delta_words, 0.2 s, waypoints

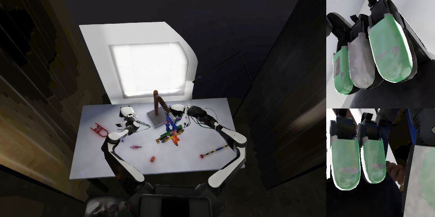R 40 1125 660, -85 18 -49, 49 -6 -87, 13, tips 45 96 71, 49 57 76, 24 79 11, 36 79 -5, 51 78 -21. L -287 1270 775, -5 95 32, -39 -31 87, 26, tips 21 -101 67, 22 -47 70, 16 -78 7, 32 -76 -5, 50 -74 -17. Camera 1306, 0 83 56, 100 0 0

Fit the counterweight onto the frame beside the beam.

R left 1 up 3 away 2 tipaway 0 close 13t500500500i500500500 L left 1 up 7 tipaway 0 close 20t500500500
